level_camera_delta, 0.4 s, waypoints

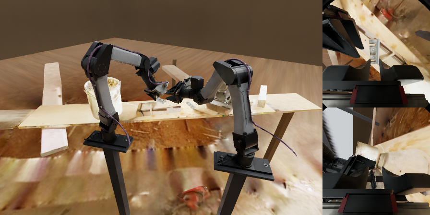R 33 472 901, -83 14 54, 30 93 22, 42. L -28 482 889, 47 88 2, -66 37 -65, 27. Camera 586, 0 53 85, 100 0 0

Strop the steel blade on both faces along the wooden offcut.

R495516481499499500499 L500500500500500500473
